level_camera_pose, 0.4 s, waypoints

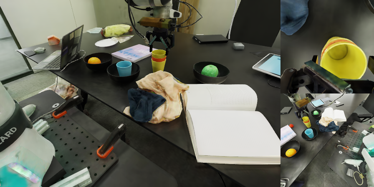R 91 302 755, -2 100 -3, -85 0 53, 89. Camera 419, -1 60 80, 100 2 0
R523575439498600497415500553089

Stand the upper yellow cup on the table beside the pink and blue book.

R524578440500600500415500553085
